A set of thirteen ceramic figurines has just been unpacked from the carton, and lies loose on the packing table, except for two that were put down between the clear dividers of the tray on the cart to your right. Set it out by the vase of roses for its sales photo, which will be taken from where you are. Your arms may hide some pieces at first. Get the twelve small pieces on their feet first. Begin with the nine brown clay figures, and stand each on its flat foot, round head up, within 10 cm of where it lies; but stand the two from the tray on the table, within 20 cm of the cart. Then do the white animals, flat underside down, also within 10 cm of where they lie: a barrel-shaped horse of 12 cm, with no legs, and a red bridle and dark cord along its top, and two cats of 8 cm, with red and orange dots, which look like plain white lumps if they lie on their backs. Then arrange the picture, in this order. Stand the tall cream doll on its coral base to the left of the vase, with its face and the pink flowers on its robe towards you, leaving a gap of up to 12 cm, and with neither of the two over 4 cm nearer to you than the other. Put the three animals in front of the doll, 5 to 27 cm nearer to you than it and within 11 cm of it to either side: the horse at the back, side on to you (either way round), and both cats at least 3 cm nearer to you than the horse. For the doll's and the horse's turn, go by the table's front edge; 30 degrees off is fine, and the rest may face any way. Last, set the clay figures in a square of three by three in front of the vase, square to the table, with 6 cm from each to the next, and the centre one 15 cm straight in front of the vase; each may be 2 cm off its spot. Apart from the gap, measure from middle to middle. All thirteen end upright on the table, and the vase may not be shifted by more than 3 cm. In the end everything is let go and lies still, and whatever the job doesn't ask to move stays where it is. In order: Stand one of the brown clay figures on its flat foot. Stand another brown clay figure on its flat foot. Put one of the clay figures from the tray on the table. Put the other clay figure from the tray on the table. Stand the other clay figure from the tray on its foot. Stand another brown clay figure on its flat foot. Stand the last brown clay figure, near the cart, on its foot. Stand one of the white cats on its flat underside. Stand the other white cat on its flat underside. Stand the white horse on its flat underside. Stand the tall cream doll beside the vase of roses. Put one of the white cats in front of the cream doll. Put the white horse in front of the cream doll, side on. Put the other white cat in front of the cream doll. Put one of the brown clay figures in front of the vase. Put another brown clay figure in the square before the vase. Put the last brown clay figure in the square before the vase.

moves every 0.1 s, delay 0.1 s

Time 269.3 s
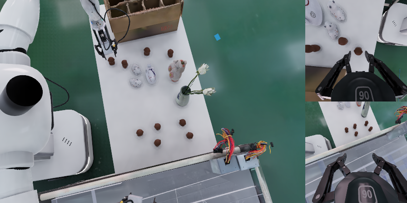C576 R493749217520586548598487483095e424668163 L437812398509596474406499465054e390675416

L494503504
L497501502
hold
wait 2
L500507499
L500514496
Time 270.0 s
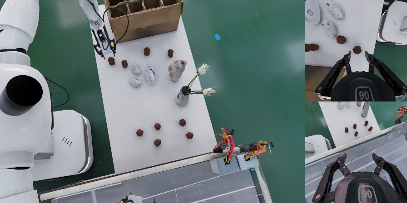C576 R493749217520586548598487483095e424668163 L436814399509596475407500464054e390675416

L500517495
L501515496
L501513497
L501510497
L501508497
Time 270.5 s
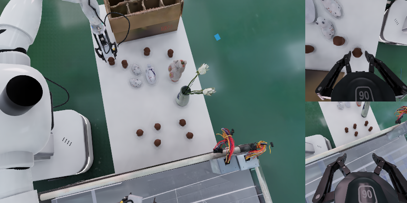C576 R493749217520586548598487483095e424668163 L436821397509596475407499464054e393678415

L501508498
L500508498
L500508498
L501507498
L501504498
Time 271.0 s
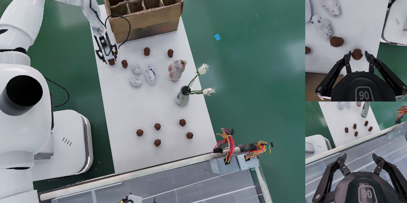C576 R493749217520586548598487483095e424668163 L436824396509596475407499465054e395680414

L502501499
hold
hold
hold
L501500499500500500460
L501500499500500500460
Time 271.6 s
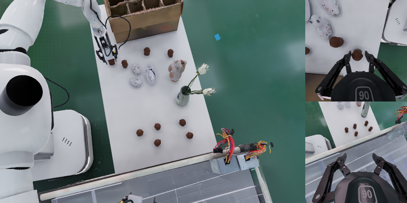C576 R493749217520586548598487483095e424668163 L437825396509596475407499464044e395681414

L500500500500500500460
L500500499500500500460
L501500499500500500460
L500500500500500500460
L500496501
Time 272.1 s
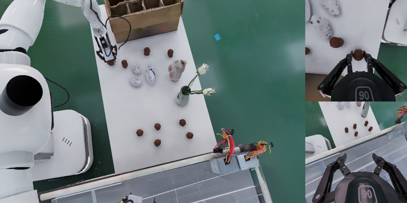C576 R493749217520586548598487483095e424668163 L437825395509596475407499464040e395680414

L500492501
L499487500
L497484500
L498490501
L498497501
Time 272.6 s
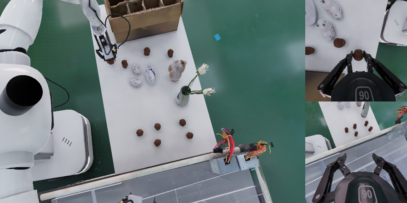C576 R493749217520586548598487483095e424668163 L437819395509596475407500464040e393678415

L497500501
L498500501
L498500500
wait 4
L504493494499503500490
L508486487498505501490
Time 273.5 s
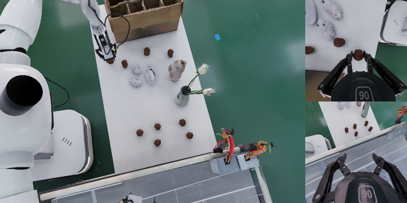C576 R493749217520586548598487483095e424668163 L437818395508596474406499465040e394677415

L515485479497506501490
L518486475496507501490
L520488473497506501490
L521489474497506501490
L521491473497507501490
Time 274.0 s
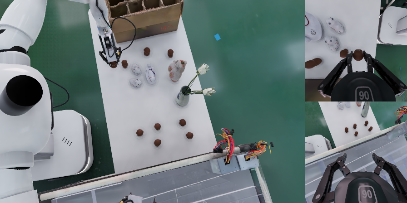C576 R493749217520586548598487483095e424668163 L445812383503595469403495476040e402677413

L522493474498505501490
L524494472498505500490
L523495474498505500490
L523495474499505500490
L525495473499505500490
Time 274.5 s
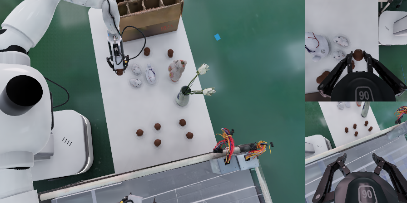C576 R493749217520586548598487483095e424668163 L455809371499594466402493484040e415679409

L524497474499505500490
L523498474499504500490
L524499473499504499490
L525500473499504499490
L525501474500504499490
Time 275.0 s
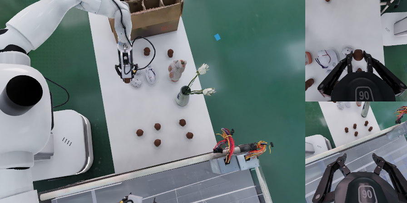C576 R493749217520586548598487483095e424668163 L467809359496594465401493492040e428681401

L526502474500505499490
L525505475501505498490
L525507475501504498490e521512477
L524510478501504498490e521514474
L524512479502504498490
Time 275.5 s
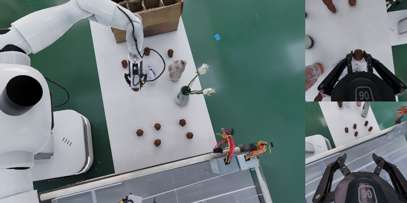C576 R493749217520586548598487483095e424668163 L479811348496594467400496500040e439685390

L522515480503504498490
L518516483503504498490
L512513489502503499490
L508512493
L504513495501501500490
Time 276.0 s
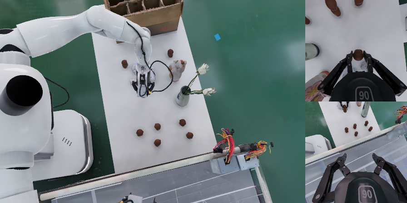C576 R493749217520586548598487483095e424668163 L488818342497596472400498505040e447690378

L502512494
L503510495500502499490
L503508496
L503507496
L502507496
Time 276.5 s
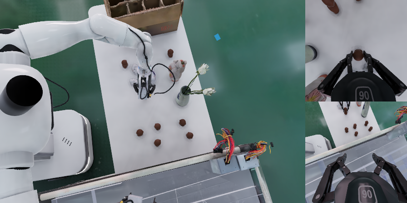C576 R493749217520586548598487483095e424668163 L489823341497596473400499507040e448694374

L501507496
L501506496
L500503496
L499502496
L499502497
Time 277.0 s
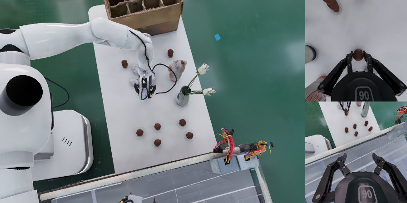C576 R493749217520586548598487483095e424668163 L489825340497596473400499507040e449695371

L499502497
L499502497
L499502497
L498502497
L498502497
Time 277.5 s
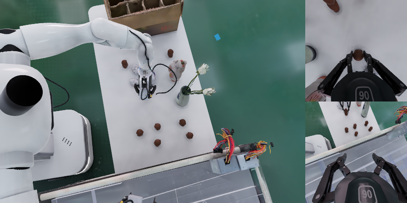C576 R493749217520586548598487483095e424668163 L489825340497596472400499507040e449695371

L499502498
L499502498
L498502498
L498502498
L499502499
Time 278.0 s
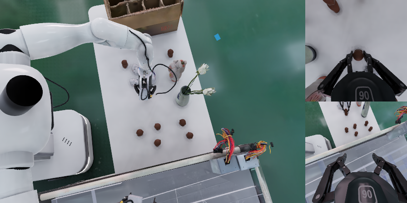C576 R493749217520586548598487483095e424668163 L489825340497596472400499507040e449695371

L499502499
L498502499
L498502499
L498502499
L498502499
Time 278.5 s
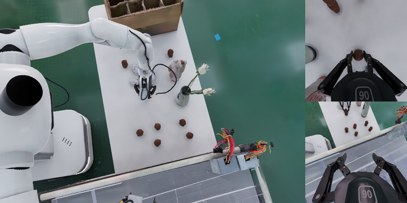C576 R493749217520586548598487483095e424668163 L489825340497596472400499507040e449695371

L499502499
L499502499501500501515
L498502499501500500515
L498502499500500500514
hold
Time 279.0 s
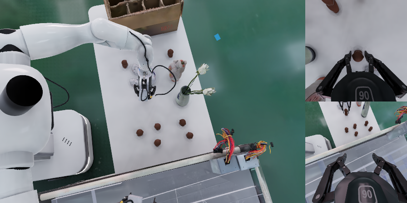C576 R493749217520586548598487483095e424668163 L489825340497596473400499507054e449695371

hold
L499499495
L499500498
L502488505
L502476508
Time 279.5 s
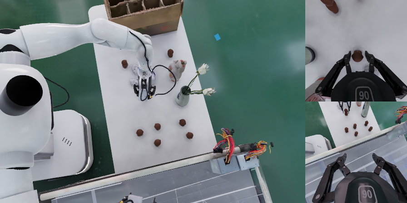C576 R493749217520586548598487483095e424668163 L489824339497596472400498506055e448694373

L501468499497500500500
L497468489494500500500
L497477476492498500500
L497487470492498500500
L496495466492499500500
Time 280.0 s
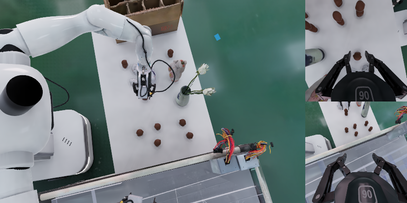C576 R493749217520586548598487483095e424668163 L488811332498593463400499505055e446689380

L495498466492499500500
L494500466492498500500
L495501467493498500500
L495502467493499500500
L495503466493499500500
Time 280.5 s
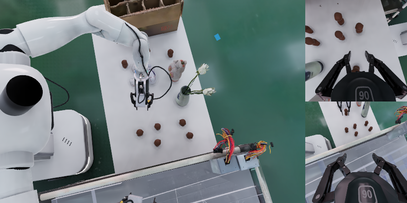C576 R493749217520586548598487483095e424668163 L486812316499587451400500502055e444693380

L494503465493499500500
L495503466494499500500
L497501479496499500500
L497501482497499500500
L498502482497499500500
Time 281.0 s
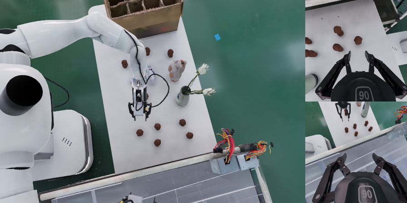C576 R493749217520586548598487483095e424668163 L484813303500583444400500500055e443698379

L496502481497500500500
L498501484497500500500
L498501487
L499501490498499500500
L499501491
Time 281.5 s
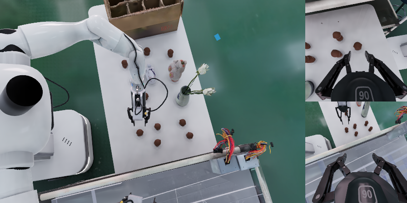C576 R493749217520586548598487483095e424668163 L483814296500580441400500499055e442701377

L498501491498500500500
L498500491
L498501492
L499500493499500500500
L498501497e497505499
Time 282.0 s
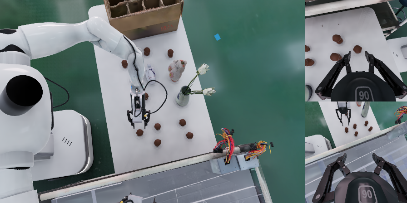C576 R493749217520586548598487483095e424668163 L482814292501579439400500499055e442702377

hold
hold
hold
hold
L499505495
L499510491
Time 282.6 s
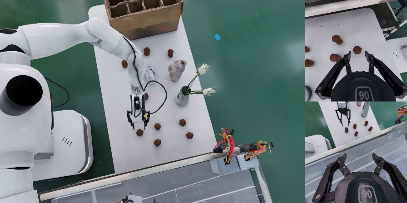C576 R493749217520586548598487483095e424668163 L482815291501579439400500499055e442704375

L499513489
L501513491
L501510491
L501507492
L501505494
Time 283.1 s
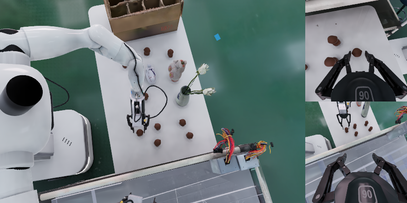C576 R493749217520586548598487483095e424668163 L482821287500579439400500499055e442708371

L502505495
L502505494
L501505494
L501505494
L501502496
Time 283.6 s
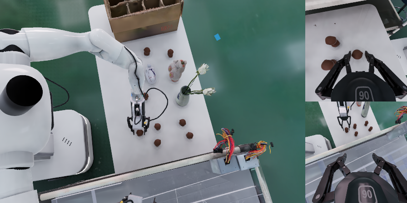C576 R493749217520586548598487483095e424668163 L482824285500579439400500499055e442709368

L500500498
hold
hold
L501499499500499500460
L501499499500499500460
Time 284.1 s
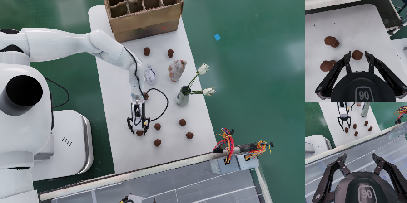C576 R493749217520586548598487483095e424668163 L482824284501579439400500498044e442710367

L500500501500500500460
L500501501500500500460
L500501501500500500460
L500501500500500500460
L500497500
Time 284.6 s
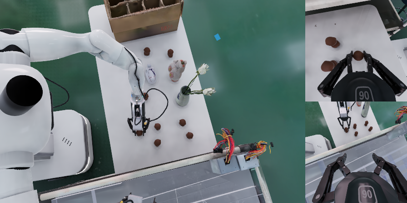C576 R493749217520586548598487483095e424668163 L482824284501579438400500499041e442709368

L500493500
L500487500
L502483500
L501488500
L501495501
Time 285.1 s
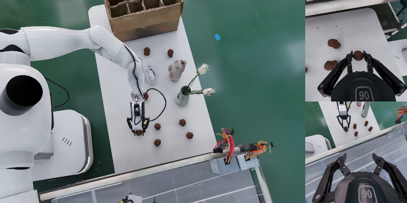C576 R493749217520586548598487483095e424668163 L482818284501579438400500498041e443707371

hold
hold
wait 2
L503497506499498500490
L505496513499496500490
L508495523499493501490
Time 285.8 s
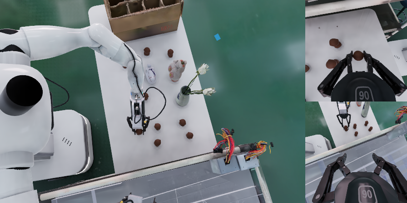C576 R493749217520586548598487483095e424668163 L483818288502579438400500496041e441706374

L509494527499491501490
L510496531499491501490
L510497530499491500490
L510499531500491500490
L510500531500491500490
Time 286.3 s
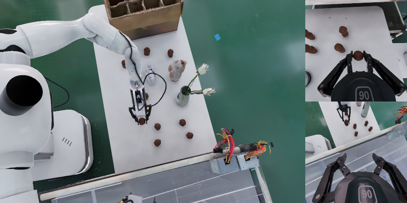C576 R493749217520586548598487483095e424668163 L487816303511578439402499481041e435704384

L511500531500491500490
L510502531500491500490
L509503528500491499490
L508504525500491499490
L506503519500493500490
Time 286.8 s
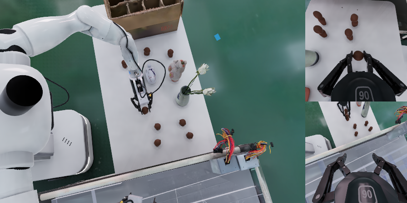C576 R493749217520586548598487483095e424668163 L492818318520579442406500467041e429704390

L505506512500495500490
L505508508500496500490
L503509506
L504507504499498500490
L502506502499498500490
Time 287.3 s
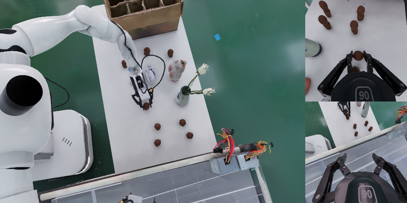C576 R493749217520586548598487483095e424668163 L493822323524579443408500461041e427706391

L500504501
L501504499
L502505499
L501506498
L499505499
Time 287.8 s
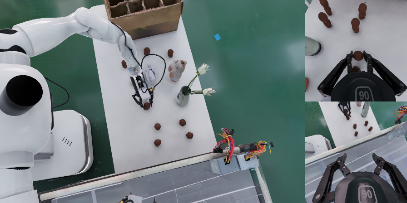C576 R493749217520586548598487483095e424668163 L494823323525578443408500460041e426708390

L497505500
L496505501
L496505501
L496505501
L496504501
L496504501
L496505501
L496505501501500501515
L496505501501500501515
L496504501501500500513
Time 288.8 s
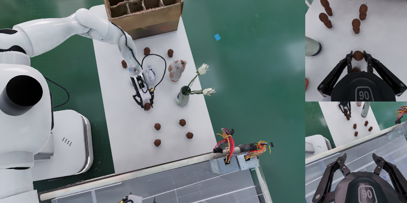C576 R493749217520586548598487483095e424668163 L494825324524579444408500460051e427708389

hold
hold
hold
hold
L497491507
L494481514
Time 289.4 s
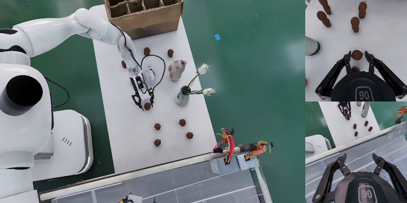C576 R493749217520586548598487483095e424668163 L493824324525579443409500460054e426706391

L499469508499500499500
L502461495498500499500
L506468482497500499500
L508480477498500498500
L508488471498500498500
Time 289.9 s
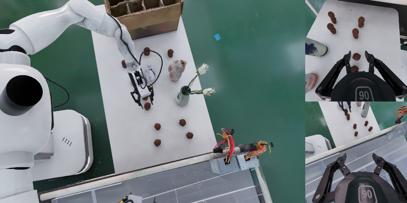C576 R493749217520586548598487483095e424668163 L494809321526577442409499458054e424700397

L509489468497500498500
L509492468
L509495467498500499500
L509496465498500498500
L508499467498500498500
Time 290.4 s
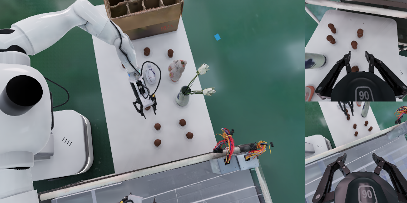C576 R493749217520586548598487483095e424668163 L498806305528574439410499457054e429700393

L507501467498501498500
L508503467498499498500
L506506467
L505507468498500498500
L504504479e503510488
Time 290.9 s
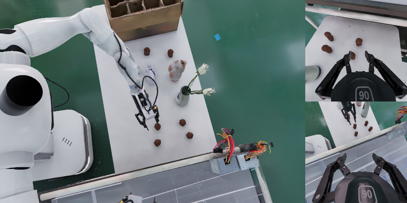C576 R493749217520586548598487483095e424668163 L502809289531571437410501456054e434703386

L504506485499498500500
L506505483
L502506482
L503505488499499499500
L501506491
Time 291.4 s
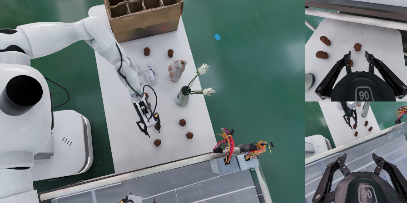C576 R493749217520586548598487483095e424668163 L504812282533571437411500454054e437707380

L501505492
L503502491500499500500
L502503492
L501503492499499499500e499506495
L502503493e497508495
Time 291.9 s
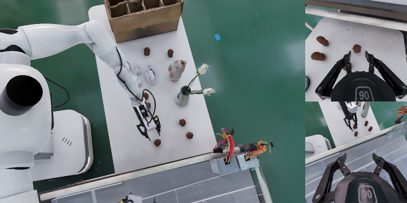C576 R493749217520586548598487483095e424668163 L504815279534570438412500453054e437709377

L501502495
L502499496
L501499497
L501498498
L501498498
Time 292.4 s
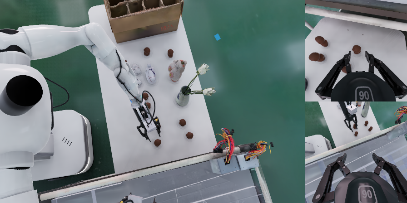C576 R493749217520586548598487483095e424668163 L504815278534570437412500452054e437710376

L500498498
L500498499
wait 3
L503505496
L506510492
L504513488
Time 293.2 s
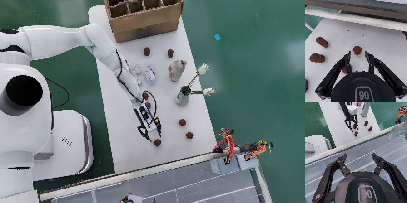C576 R493749217520586548598487483095e424668163 L506817277535570438412501452054e437712374

L503511488
L503509490
L502508492
L501507494
L500506494
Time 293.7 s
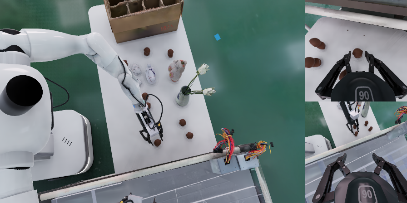C576 R493749217520586548598487483095e424668163 L508821273535570437412501452054e437716367

L501505494
L501506494
L501506495
L499503496
L499501498
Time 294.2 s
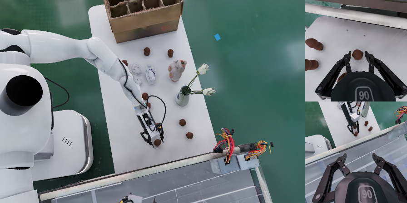C576 R493749217520586548598487483095e424668163 L509823271535570437412500452054e436718364

hold
hold
hold
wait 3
L500500499500500500460
L500500500500500500460
